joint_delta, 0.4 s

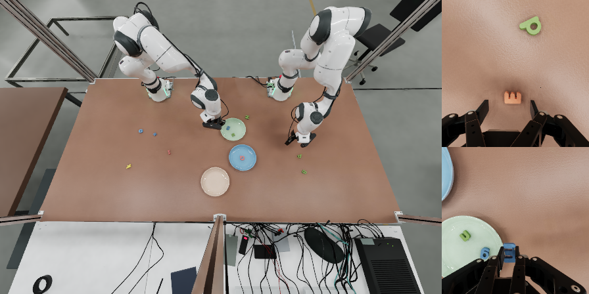R joints 46 25 9 -113 -3 139 69, 352 -16 95, -1 3 -100, -20 -98 -3, 23. L joints -5 13 5 -147 0 159 -44, 438 536 21, -2 2 -100, 69 -72 -2, 74. Camera 854 30 1051, -33 -1 -94, 0 100 -1

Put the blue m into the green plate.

R563625488680471436571478 L509519496511470516536499
